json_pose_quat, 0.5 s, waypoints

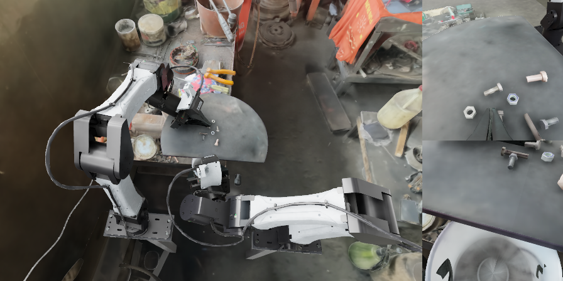R 154 37 160, 89 31 -35, 33 -94 0, 66. L 266 39 218, -21 -88 -42, -96 26 -7, 0. Camera -121 -1 853, 46 3 -89, 8 -100 1
{"right": {"position": [0.154, 0.037, 0.160], "rotation": [0.094, -0.810, -0.137, -0.562], "gripper": 0.066}, "left": {"position": [0.266, 0.039, 0.218], "rotation": [0.407, 0.498, -0.681, 0.351], "gripper": 0.000}}

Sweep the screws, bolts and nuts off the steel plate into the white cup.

{"right": {"position": [0.154, 0.037, 0.159], "rotation": [0.091, -0.809, -0.136, -0.564], "gripper": 0.059}, "left": {"position": [0.202, 0.042, 0.210], "rotation": [0.396, 0.513, -0.688, 0.327]}}
